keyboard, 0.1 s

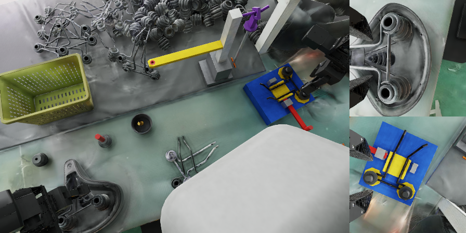R 457 737 345, 0 99 14, 62 -11 78, 56. L -316 790 -33, 3 100 6, -87 5 -49, 66. Camera 894, 0 96 29, 100 0 0

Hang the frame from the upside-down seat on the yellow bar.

R> d1 r2 s14 k1 q3 l2 L> z2
